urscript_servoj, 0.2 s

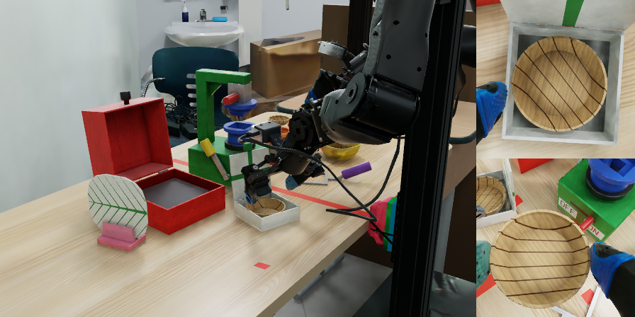R joints -9 39 -20 110 28 26 -29, 260 -65 182, 50 64 -58, 80 -60 1, 64. L joints 4 -34 40 93 -34 18 30, 249 117 54, 54 -19 -82, -28 -96 4, 89. Camera -266 912 470, 56 -75 -34, -80 -60 -1
servoj([-0.1495, 0.6777, -0.3502, 1.9117, 0.4856, 0.4577, -0.5052]) # right
rq_move(82) # right
servoj([0.0769, -0.5972, 0.6909, 1.6177, -0.6004, 0.3177, 0.5233]) # left
rq_move(15) # left

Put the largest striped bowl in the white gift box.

servoj([-0.2124, 0.5819, -0.4397, 1.9075, 0.3469, 0.3830, -0.4422]) # right
rq_move(102) # right
servoj([0.1237, -0.6865, 0.6595, 1.7835, -0.6093, 0.3715, 0.5954]) # left
rq_move(13) # left
